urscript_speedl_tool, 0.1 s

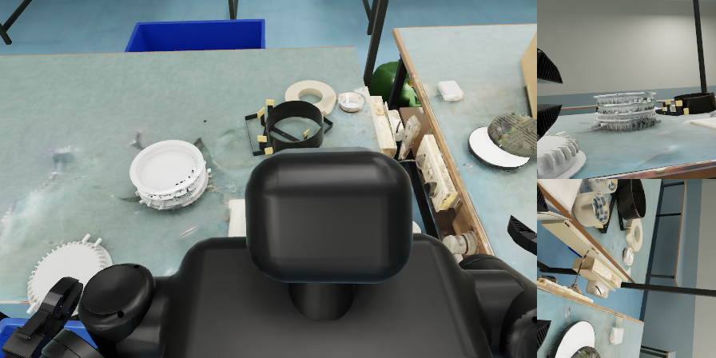R 478 625 422, -37 28 88, 91 -4 40, 94. L -405 693 300, 29 -4 96, -8 100 6, 21. Camera 769, -2 78 63, 100 3 0

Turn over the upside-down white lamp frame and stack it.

speedl(in_tool([0.000, 0.000, 0.000, 0.00, 0.00, 0.00]), a=5) # right
rq_move(0) # right
speedl(in_tool([-0.090, 0.079, -0.187, -0.06, -0.85, -0.15]), a=5) # left
rq_move(200) # left
